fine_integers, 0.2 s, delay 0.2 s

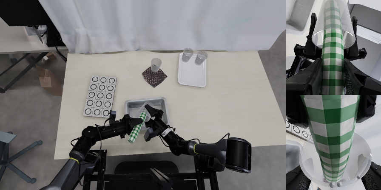R 225 31 206, 76 64 -13, 36 -25 90, 63. L 160 66 240, 30 -90 -33, 39 -20 90, 32. Camera 11 59 981, 36 -2 -93, 0 -100 2
22510,3101,20598,13151,17203,18585,6332,15962,6587,24040,18119,5910,122,3166

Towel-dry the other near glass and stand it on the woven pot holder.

22485,3194,20569,13097,17953,18092,2205,16079,6600,24105,19931,4536,838,0
